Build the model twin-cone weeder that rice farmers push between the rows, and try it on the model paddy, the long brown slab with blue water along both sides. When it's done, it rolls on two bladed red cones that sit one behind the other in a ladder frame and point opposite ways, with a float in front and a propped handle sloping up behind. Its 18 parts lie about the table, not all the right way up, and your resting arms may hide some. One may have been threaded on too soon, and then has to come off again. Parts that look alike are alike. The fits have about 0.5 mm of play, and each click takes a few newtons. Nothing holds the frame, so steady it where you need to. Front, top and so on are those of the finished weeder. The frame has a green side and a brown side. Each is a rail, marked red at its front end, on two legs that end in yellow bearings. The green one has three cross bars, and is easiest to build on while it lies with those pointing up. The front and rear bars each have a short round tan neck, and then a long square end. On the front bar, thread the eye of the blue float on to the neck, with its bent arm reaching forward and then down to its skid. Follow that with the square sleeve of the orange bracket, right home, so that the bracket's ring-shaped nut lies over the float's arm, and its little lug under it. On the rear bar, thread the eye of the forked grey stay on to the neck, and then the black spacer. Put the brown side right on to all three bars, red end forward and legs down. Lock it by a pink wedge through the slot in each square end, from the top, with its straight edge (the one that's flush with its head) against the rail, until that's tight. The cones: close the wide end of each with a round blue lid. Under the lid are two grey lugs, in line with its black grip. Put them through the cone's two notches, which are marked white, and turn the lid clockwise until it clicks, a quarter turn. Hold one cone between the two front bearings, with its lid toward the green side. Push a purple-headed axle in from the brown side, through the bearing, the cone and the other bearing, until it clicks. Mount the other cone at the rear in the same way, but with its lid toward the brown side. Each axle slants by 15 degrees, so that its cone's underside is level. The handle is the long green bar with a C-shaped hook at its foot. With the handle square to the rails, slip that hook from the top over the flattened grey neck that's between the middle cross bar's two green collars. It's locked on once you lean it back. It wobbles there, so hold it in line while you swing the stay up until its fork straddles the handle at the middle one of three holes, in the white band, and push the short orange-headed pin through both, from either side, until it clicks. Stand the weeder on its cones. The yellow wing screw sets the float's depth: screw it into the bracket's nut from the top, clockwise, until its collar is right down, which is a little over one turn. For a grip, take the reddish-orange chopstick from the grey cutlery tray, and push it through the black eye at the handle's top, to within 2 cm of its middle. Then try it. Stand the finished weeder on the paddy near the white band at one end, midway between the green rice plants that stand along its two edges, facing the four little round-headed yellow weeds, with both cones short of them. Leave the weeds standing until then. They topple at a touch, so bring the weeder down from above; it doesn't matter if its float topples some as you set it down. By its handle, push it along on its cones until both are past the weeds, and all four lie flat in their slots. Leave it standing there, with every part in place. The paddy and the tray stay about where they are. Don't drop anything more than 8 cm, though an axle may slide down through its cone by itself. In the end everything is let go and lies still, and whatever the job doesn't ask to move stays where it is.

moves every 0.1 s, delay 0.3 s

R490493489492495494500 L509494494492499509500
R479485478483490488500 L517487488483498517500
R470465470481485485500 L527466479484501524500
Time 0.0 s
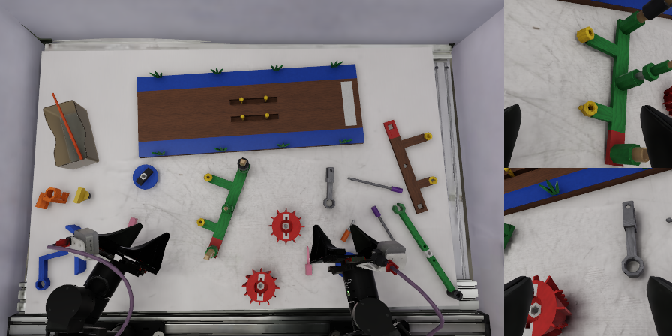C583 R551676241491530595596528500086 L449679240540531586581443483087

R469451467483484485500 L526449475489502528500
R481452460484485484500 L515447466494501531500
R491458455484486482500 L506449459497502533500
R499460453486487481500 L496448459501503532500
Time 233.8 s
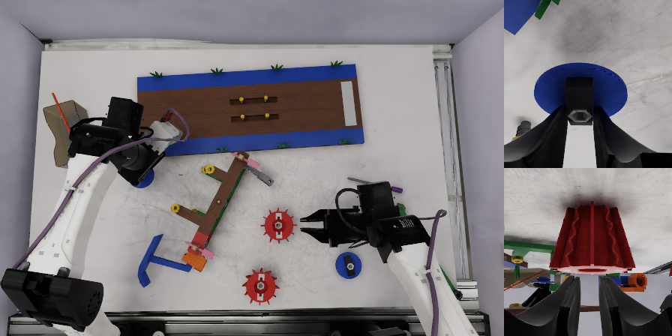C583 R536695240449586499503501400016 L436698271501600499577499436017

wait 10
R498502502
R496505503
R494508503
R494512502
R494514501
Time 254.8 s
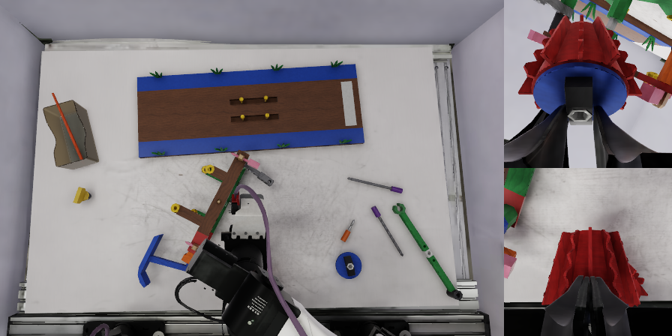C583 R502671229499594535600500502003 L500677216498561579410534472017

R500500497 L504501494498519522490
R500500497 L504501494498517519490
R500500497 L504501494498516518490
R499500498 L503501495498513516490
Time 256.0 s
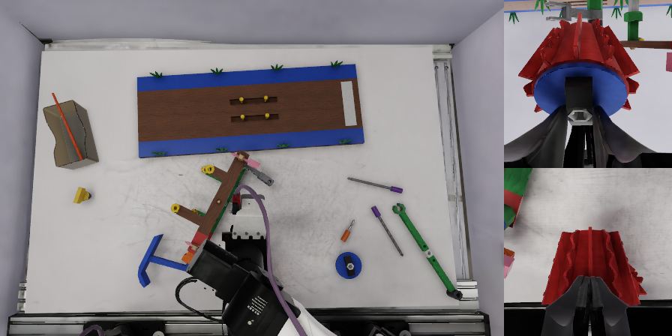C583 R502671229500594535600499501002 L500677216499561580400498500017

R498470528514470528498 L500500500500500501514
R506461531522463532498 L500499500500501501513
R514450536530464531498 L498499500
R509447530537463529498 L491493488499498504500
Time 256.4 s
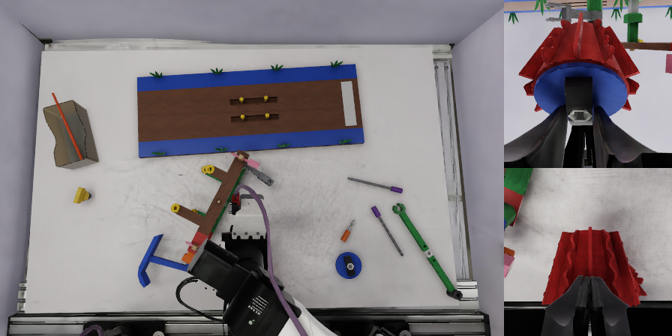C583 R501672228490594534599507511002 L501677216500561579400500500028

R502453523539460526498 L483486477498496506500
R491463516540456526498 L484487469492491502500
R482468514540453528498 L489491465487487496500
R477473512542453528498 L495502467478476488494
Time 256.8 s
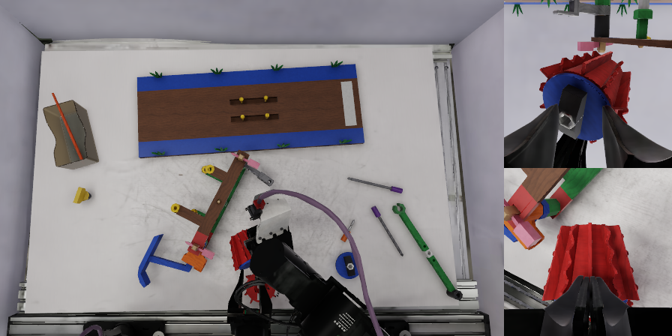C583 R505661232447575539582533547003 L501675216500560580400502499029

R475471510543454529498 L498511468470468482494
R481470505546459528498 L501516469465460479491
R488467501547463527498 L502518469462455477500
R500474504541475522498 L502516473462452480493
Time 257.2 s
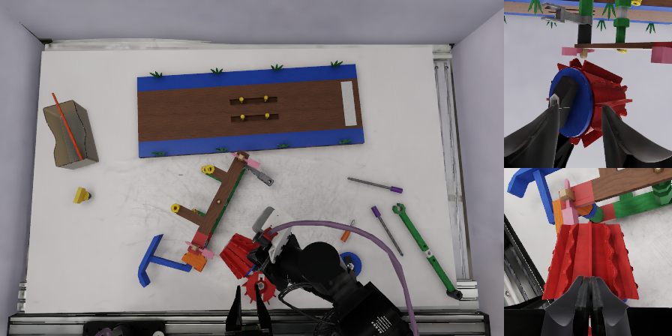C583 R501659229416550520541536584003 L502674207496571570402511483025

R508480509535485517498 L503513474462451482495
R531497533520511504498 L501509477462453485494
R551513554508533493498 L499506481461455486500
R571523565499549486498 L494502489461457488500
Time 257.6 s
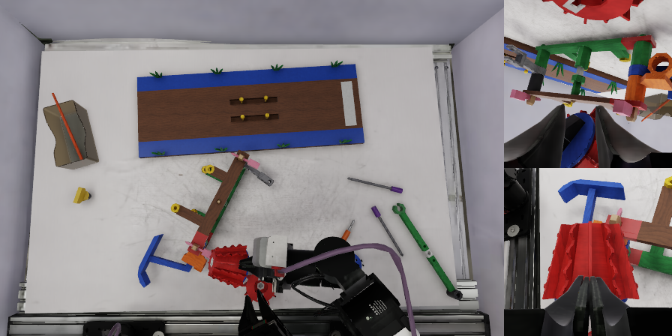C583 R498656224404526498503517599002 L506678203493591540424521439017

R583531567493557482498 L493499495460458488500
R593537557489559481498 L491493502460459488500
R599540548487560480498 L490488506459460486500
R605541535486560480498 L491478510459461483500
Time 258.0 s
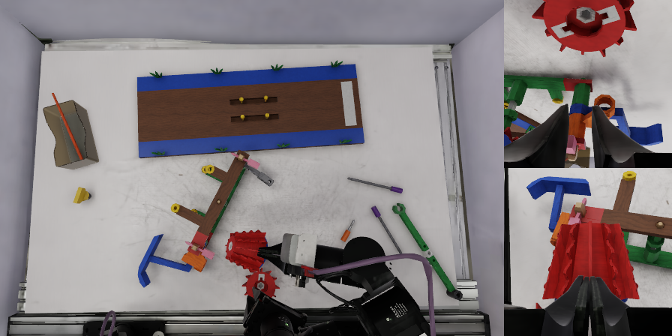C583 R512658234408531523529513595002 L505680205498600507461506408015

R608539525486559480498 L494470512459461480500
R610536513486558480498 L495459515461461476500
R611534503487557479498 L497450518462461472500
R604530494488553480498 L494442522464462469500
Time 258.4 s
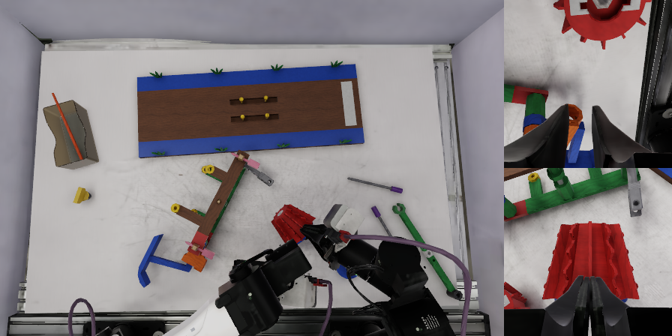C583 R536668242434551556571516569002 L499679215517596477503476403015

R597526487489549481498 L491434526466463466500
R580519489493541484498 L488429527471466464500
R566513491496533487498 L485427527476469464500
R547508497498524489498 L486435520483476470500
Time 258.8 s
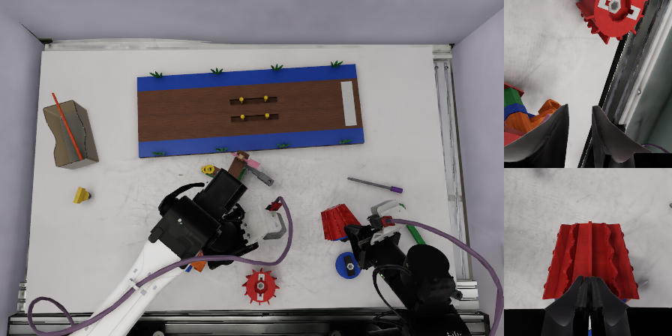C583 R561675241471567568595510530002 L492670229551579466533445424015

R536504502500518491498 L489442514489482475500
R528502506501514492498 L498453502494491482500
R526501507502512493498 L506462493497497486500
R525500508503512493498 L510467488499501489500
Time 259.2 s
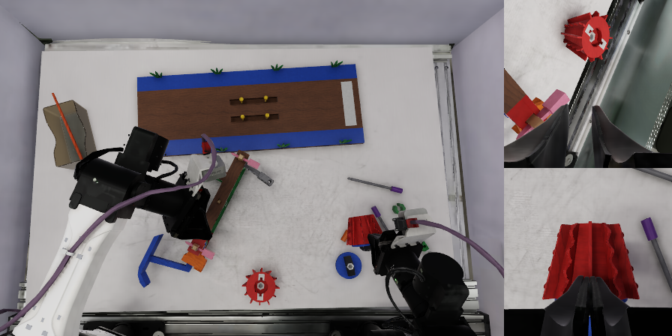C583 R571678237486572568599506514003 L483660241576560474540426446015

R524500508503512493498 L510470487500502491500
R522500508503511494498 L509472487500502491500
R518499508503508495498 L508472488501502492500
R513499507503506496498 L508475489501502492500
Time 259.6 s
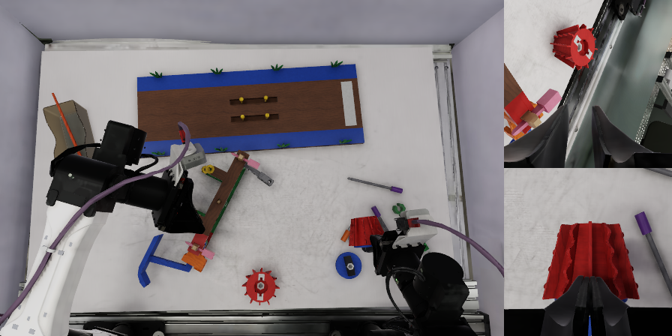C583 R573678237490573568599504509003 L481656243581553477538421452015

R508499505502503497498 L507481491501502494500
R503500503 L505491494499501497500
L503500498
L501504502
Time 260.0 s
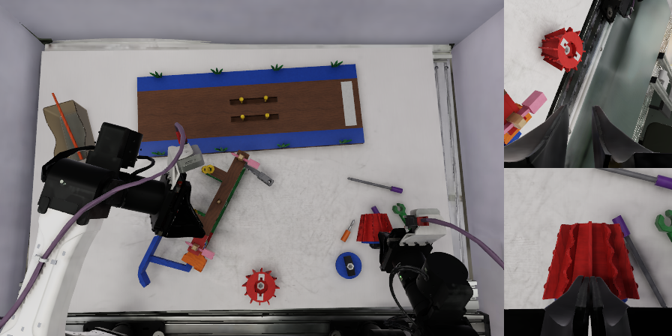C583 R577678239498571571600500502003 L483649240584549478533420450015

L500505503
L499505503
L499505503
L499505503
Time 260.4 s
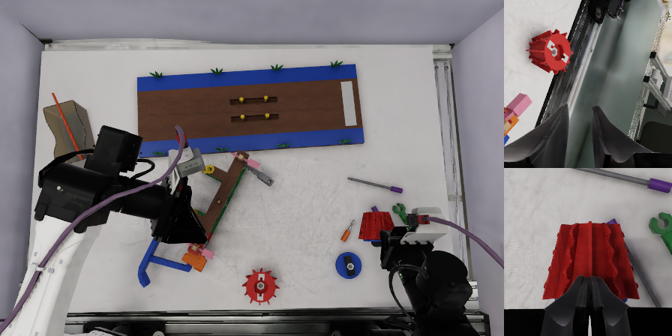C583 R578678239499571571600499501003 L484648239585547477531419450015

L500505503
L500505503
L500505503
L500505503
L499504502
L499503502
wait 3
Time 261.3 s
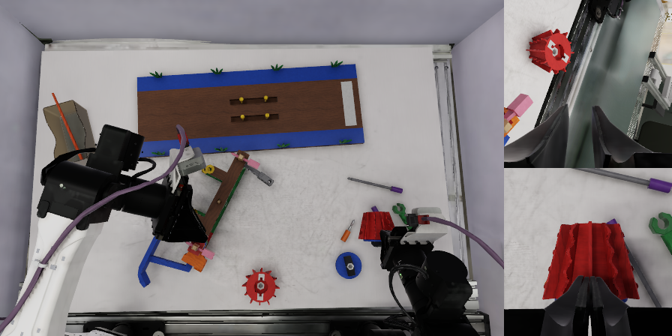C583 R578678239499571571600499501003 L484649240585547476532419451015

hold
R469489513506484505498 L506505499
R439479527513468511498 L512508497
R416470532517456514498 L511508497
R405462532521451516498 L508506495
R404454523523451516498 L503500497
R403449515524451517498 L500498497
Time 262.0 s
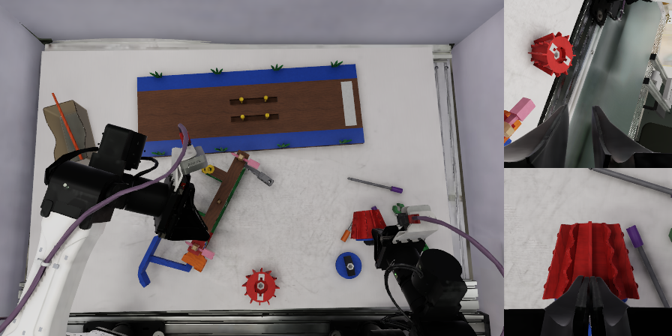C583 R566678242480568570598506521003 L486651240585547476532418452015

R404447503525450518498 L500498495
R405446493525449518498 L499498495
R409447480524448518498 L499497495
R412447471524448519498 L500495495
